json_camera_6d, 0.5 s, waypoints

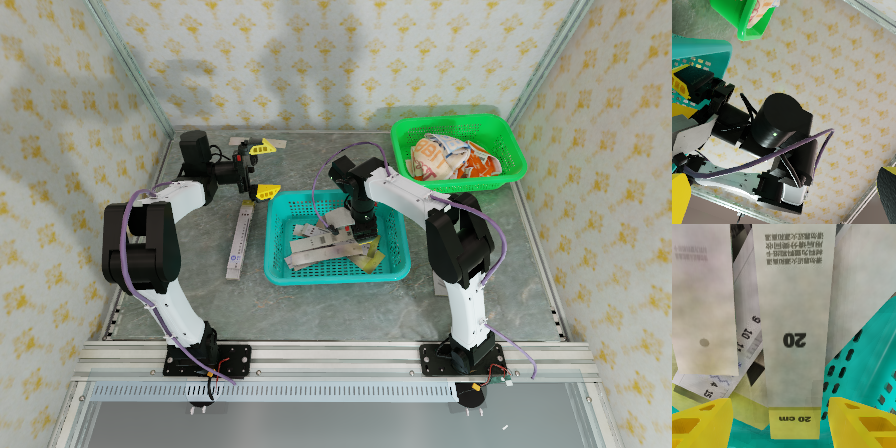R 67 13 913, 2 47 88, -23 -86 46, 50. L -154 -135 817, 99 -9 11, -2 -87 -50, 93. Camera 855, 0 -50 -87
{"right": {"position": [0.067, 0.013, 0.913], "rotation": [-0.972, 0.215, -0.093, -0.234, -0.855, 0.463], "gripper": 0.050}, "left": {"position": [-0.154, -0.135, 0.817], "rotation": [-0.146, -0.492, 0.858, -0.024, -0.866, -0.500], "gripper": 0.093}}

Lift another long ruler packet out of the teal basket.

{"right": {"position": [0.067, 0.017, 0.934], "rotation": [-0.968, 0.235, -0.091, -0.251, -0.858, 0.449], "gripper": 0.049}, "left": {"position": [-0.154, -0.134, 0.817], "rotation": [-0.147, -0.491, 0.859, -0.028, -0.866, -0.500], "gripper": 0.093}}
